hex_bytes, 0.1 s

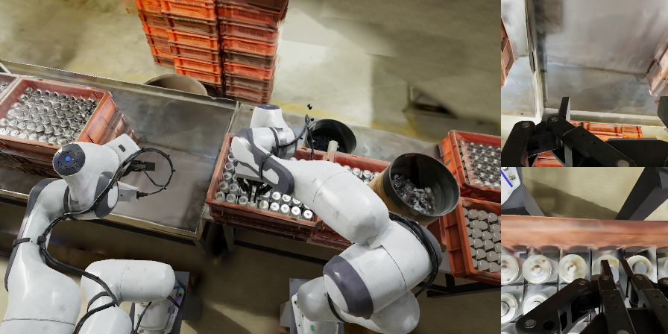R 21 902 380, -11 88 -46, -98 -2 19, 14. L -365 804 452, 4 89 46, -100 1 7, 88. Camera 1192, 1 87 49, 100 -1 0

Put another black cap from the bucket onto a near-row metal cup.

8048008028027F8802FFF800800800800800800000
